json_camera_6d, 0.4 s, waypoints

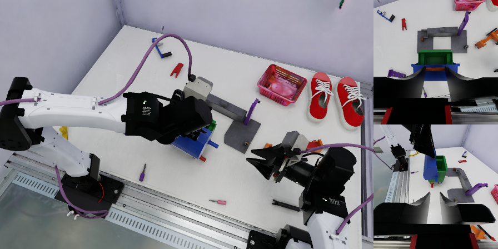R 183 85 688, -82 -43 37, 56 -71 43, 26. L 11 -16 721, 38 -32 87, 85 48 -19, 54. Camera 800, 1 -53 -85
{"right": {"position": [0.183, 0.085, 0.688], "rotation": [-0.074, -0.558, -0.826, 0.563, -0.707, 0.427], "gripper": 0.026}, "left": {"position": [0.011, -0.016, 0.721], "rotation": [0.357, -0.814, -0.458, 0.853, 0.484, -0.193], "gripper": 0.054}}

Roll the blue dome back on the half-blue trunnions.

{"right": {"position": [0.183, 0.085, 0.688], "rotation": [-0.074, -0.558, -0.827, 0.563, -0.707, 0.427], "gripper": 0.026}, "left": {"position": [0.032, -0.012, 0.716], "rotation": [0.306, -0.842, -0.444, 0.846, 0.455, -0.279], "gripper": 0.012}}
